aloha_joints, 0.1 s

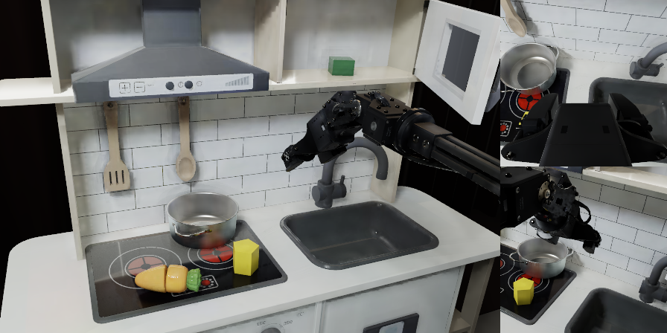R joints -2 -21 17 1 46 -6, 321 -8 169, 75 0 -66, 4 -100 5, 51. Camera -201 334 410, 83 -40 -38, -42 -91 3
[-0.034, -0.369, 0.299, 0.026, 0.797, -0.106, 0.99]

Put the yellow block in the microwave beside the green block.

[0.049, -0.373, 0.394, 0.029, 0.766, -0.111, 1.00]
